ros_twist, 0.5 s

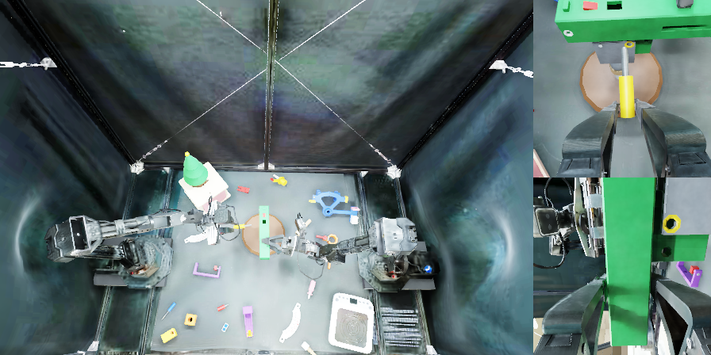R 52 6 172, 20 98 2, 1 2 -100, 36. L 106 115 164, 7 -76 -64, -100 -6 -3, 13. Camera -217 19 1256, 44 -1 -90, 1 -100 2

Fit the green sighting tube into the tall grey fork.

right_twist: {linear: {x: 0.026, y: 0.003, z: 0.001}, angular: {x: 0.00, y: 0.00, z: 0.00}}
right_gripper: {position: 0.000}
left_twist: {linear: {x: 0.000, y: 0.000, z: 0.000}, angular: {x: 0.00, y: 0.00, z: 0.00}}
left_gripper: {position: 0.000}
